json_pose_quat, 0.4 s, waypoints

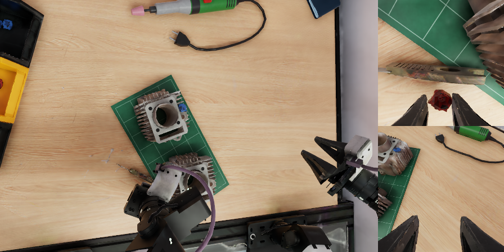R 255 -253 220, 60 48 -64, 63 -78 1, 41. L 156 75 40, 18 -9 -98, -43 -90 1, 22. Camera 306 207 714, 0 -33 -94, -2 -94 33
{"right": {"position": [0.255, -0.253, 0.220], "rotation": [0.136, -0.852, -0.306, -0.402], "gripper": 0.041}, "left": {"position": [0.156, 0.075, 0.040], "rotation": [0.027, 0.970, -0.219, 0.098], "gripper": 0.022}}

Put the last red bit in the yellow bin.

{"right": {"rotation": [0.137, -0.853, -0.306, -0.401], "gripper": 0.042}, "left": {"position": [0.176, 0.099, 0.151], "rotation": [0.028, 0.971, -0.214, 0.102], "gripper": 0.018}}
